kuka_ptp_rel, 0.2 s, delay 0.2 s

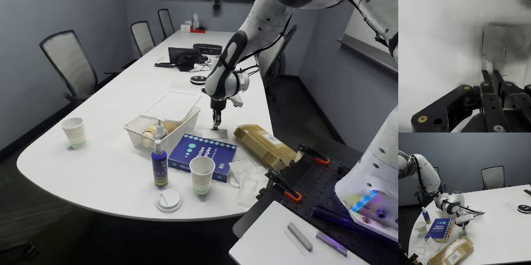R joints -11 56 -2 -101 0 159 -60, 610 -136 34, 2 -2 -100, -74 68 -3, 9. Camera 70 553 601, 56 -60 -57, -70 -71 5

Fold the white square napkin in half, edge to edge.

PTP_REL {A1 -0.13, A2 0.12, A3 0.10, A4 0.21, A5 -0.10, A6 -0.21, A7 0.23}
GRIP(0.3)
